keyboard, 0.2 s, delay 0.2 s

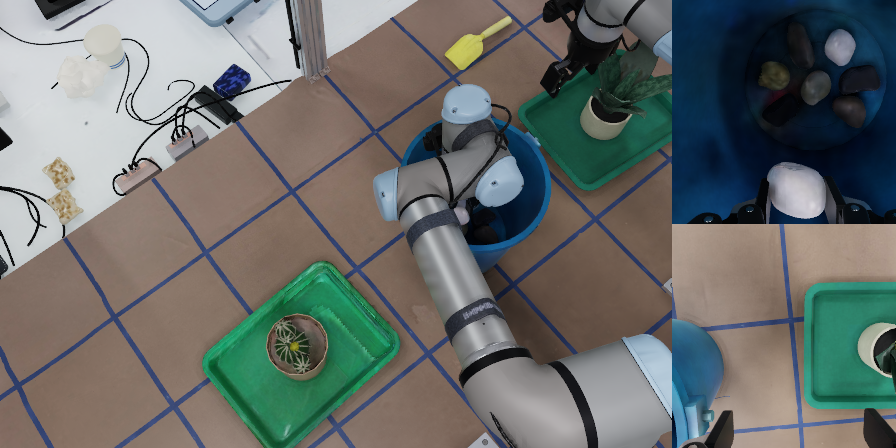R 390 1127 738, -1 100 3, 84 -1 53, 88. L 184 1258 529, 6 98 -20, 95 0 30, 40. Camera 1454, -4 93 38, 100 4 0

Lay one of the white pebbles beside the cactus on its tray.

L> a26 r30 s6 i1 x39
